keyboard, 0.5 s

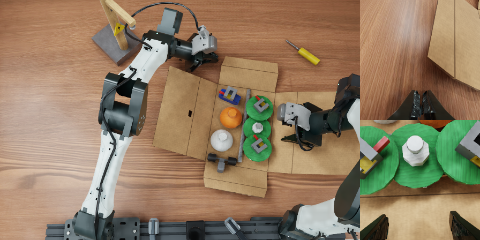R 256 828 247, -55 83 10, 19 1 98, 57. L 68 866 495, 88 48 -1, -2 0 -100, 0. Camera 890, -4 95 32, 100 5 0

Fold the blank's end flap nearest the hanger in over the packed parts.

R> a1 f1 s1 x1
